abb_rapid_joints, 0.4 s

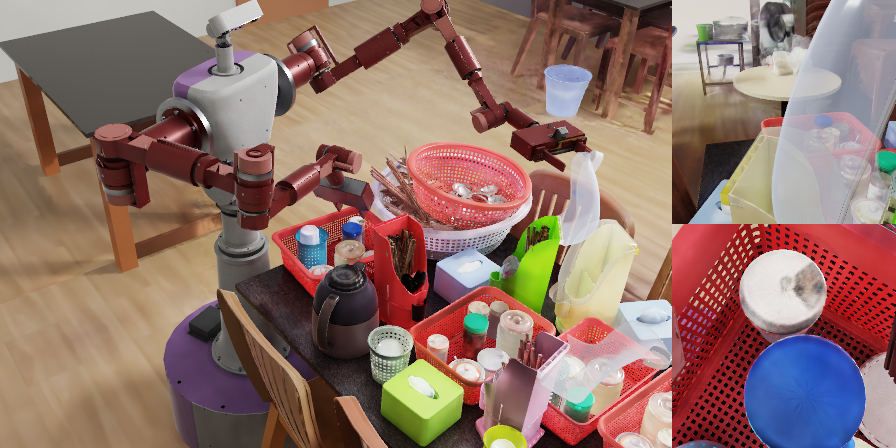R joints -1 94 -7 -92 89 51 -1, 285 151 152, -6 52 -85, 99 11 0, 66. L joints -39 56 71 -91 -114 -40 -14, 826 305 407, 85 -53 -1, -53 -85 0, 91. Camera 1214 -1296 1281, -46 68 -56, 83 56 0
T_ROB_R: MoveAbsJ [-0.8,93.9,-7.0,-91.9,88.9,51.4,-0.6], vmax, fine, tool0;
T_ROB_R: g_MoveTo 66.2;
T_ROB_L: MoveAbsJ [-38.5,56.3,70.9,-90.7,-113.6,-40.3,-13.9], vmax, fine, tool0;
T_ROB_L: g_MoveTo 90.9;

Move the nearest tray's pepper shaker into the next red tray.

T_ROB_R: MoveAbsJ [-7.6,98.8,-9.7,-84.1,87.4,48.9,-8.4], vmax, fine, tool0;
T_ROB_R: g_MoveTo 65.7;
T_ROB_L: MoveAbsJ [-31.3,58.6,71.6,-72.9,-83.3,-49.6,-44.1], vmax, fine, tool0;
T_ROB_L: g_MoveTo 91.6;
